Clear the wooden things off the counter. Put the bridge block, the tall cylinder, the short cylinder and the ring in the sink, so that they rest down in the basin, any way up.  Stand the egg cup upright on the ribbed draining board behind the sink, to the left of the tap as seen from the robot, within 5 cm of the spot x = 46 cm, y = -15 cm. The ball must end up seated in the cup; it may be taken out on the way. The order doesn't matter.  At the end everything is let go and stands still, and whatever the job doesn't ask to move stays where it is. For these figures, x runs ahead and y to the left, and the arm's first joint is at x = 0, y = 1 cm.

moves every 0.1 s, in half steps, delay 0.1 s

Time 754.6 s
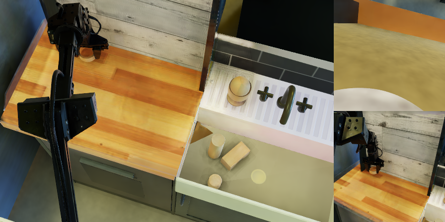C568 R460725379501600508401500511040

R551500466500510500490
R563496462502514500490
R566496459502516500490
R568496457502516500490
R566496459502516500490
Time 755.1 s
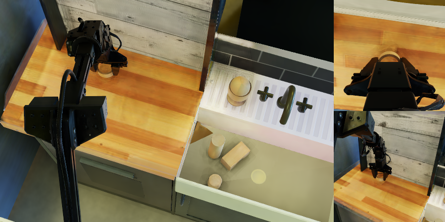C568 R472726369502600508402501522040

R566498459502516500490
R566498459502518500490
R566498457502518500490
R569496455502520498490
R569496455502520498490
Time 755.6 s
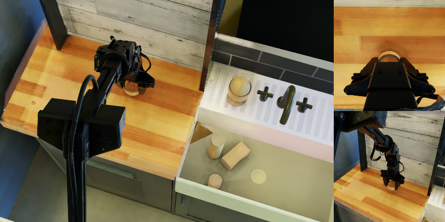C568 R487727358504600507406501535040

R566496457502520500490
R567498455502520500490
R567498455502522500490
R567496455502522500490
R567496455502520498490
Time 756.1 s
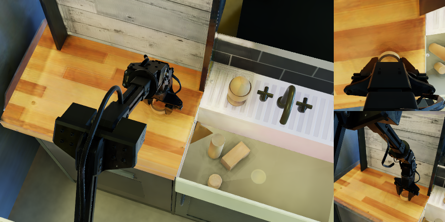C568 R501727347505600507413501549040

R567498453500522498490
R567496453500522500490
R567496453502522500490
R570498451502522500490
R568500451502524500490
